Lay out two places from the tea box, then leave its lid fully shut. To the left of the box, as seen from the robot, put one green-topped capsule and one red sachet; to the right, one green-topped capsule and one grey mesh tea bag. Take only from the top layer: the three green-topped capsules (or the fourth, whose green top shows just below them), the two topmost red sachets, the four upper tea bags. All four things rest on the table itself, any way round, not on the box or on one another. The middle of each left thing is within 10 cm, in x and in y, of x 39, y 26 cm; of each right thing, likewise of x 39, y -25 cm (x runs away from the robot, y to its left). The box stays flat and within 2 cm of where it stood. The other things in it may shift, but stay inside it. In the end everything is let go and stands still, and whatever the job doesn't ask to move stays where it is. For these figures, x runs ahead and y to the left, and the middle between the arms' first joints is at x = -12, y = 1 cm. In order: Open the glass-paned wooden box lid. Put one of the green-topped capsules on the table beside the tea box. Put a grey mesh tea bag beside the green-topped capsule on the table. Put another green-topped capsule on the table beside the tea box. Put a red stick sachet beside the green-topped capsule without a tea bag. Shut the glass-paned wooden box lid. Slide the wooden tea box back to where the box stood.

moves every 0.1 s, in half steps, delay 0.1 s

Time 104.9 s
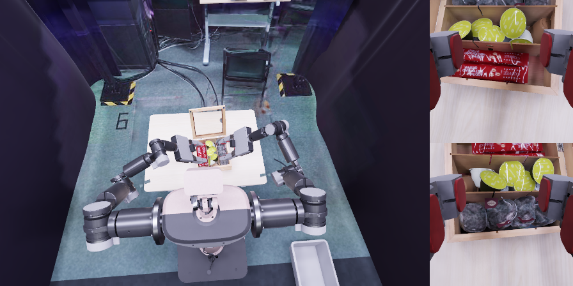C562 R512828411445583513497482598090e597764352 L480829408548583528524518405091e388763341

hold
hold
hold
hold
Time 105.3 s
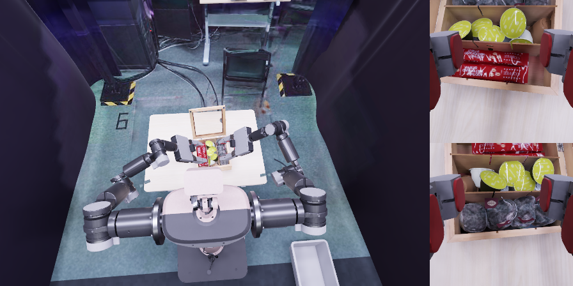C562 R512828411445583513497482598090e597764352 L480829408548583528524518405091e388763341

hold
hold
hold
hold
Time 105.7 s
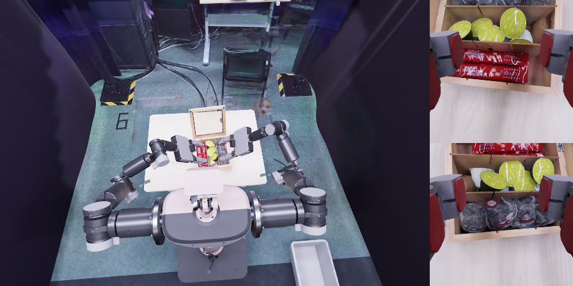C562 R512828411445583513497482598089e597764352 L480829408548583528524518405091e388763341

hold
hold
hold
hold
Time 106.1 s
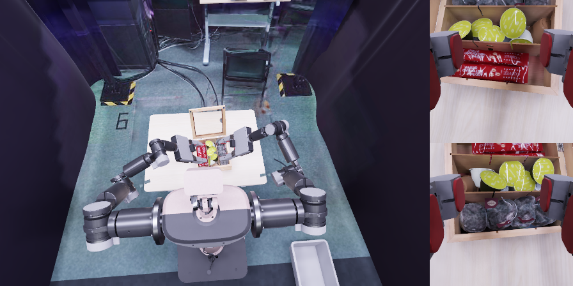C562 R512828411445583513497482598089e597764352 L480829408548583528524518405091e388763341

hold
hold
hold
hold
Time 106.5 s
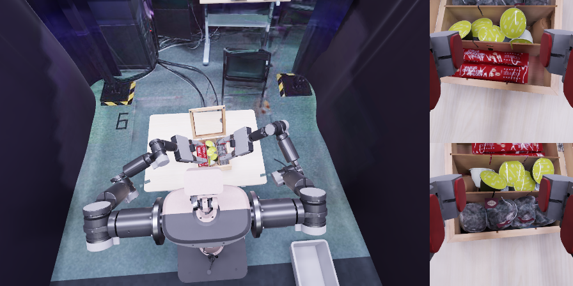C562 R512828411445583513497482598090e597764352 L480829408548583528524518405091e388763341

hold
hold
hold
hold
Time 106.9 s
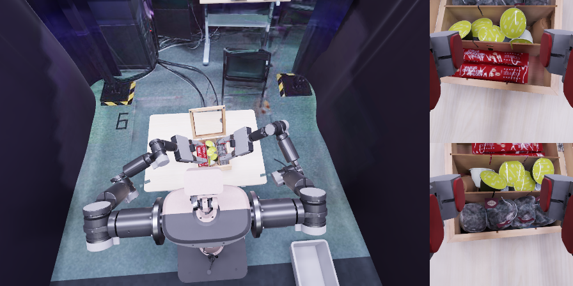C562 R512828411445583513497482598090e597764352 L480829408548583528524518405091e388763341

hold
hold
hold
hold
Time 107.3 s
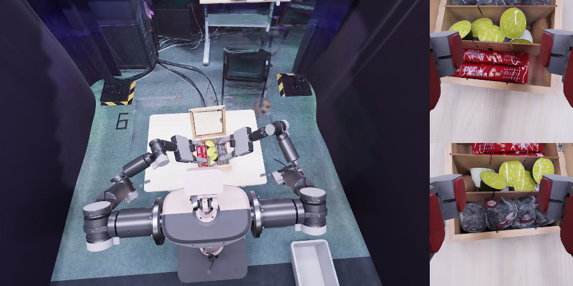C562 R512828411445583513497482598090e597764352 L480829408548583528524518405091e388763341

hold
hold
hold
hold
